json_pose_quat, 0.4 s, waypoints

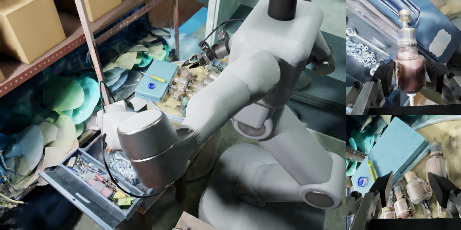R 365 -186 280, 73 10 -67, -39 -74 -54, 55. L 313 276 239, -1 -39 -92, -80 -55 24, 44. Camera -82 755 1109, 32 -58 -75, -87 -49 0
{"right": {"position": [0.365, -0.186, 0.280], "rotation": [0.187, -0.862, 0.306, -0.359], "gripper": 0.055}, "left": {"position": [0.313, 0.276, 0.239], "rotation": [0.180, 0.878, -0.436, 0.084], "gripper": 0.044}}

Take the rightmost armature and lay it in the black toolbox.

{"right": {"position": [0.358, -0.201, 0.268], "rotation": [0.139, -0.873, 0.302, -0.358]}, "left": {"position": [0.299, 0.309, 0.153], "rotation": [0.178, 0.879, -0.435, 0.080], "gripper": 0.000}}
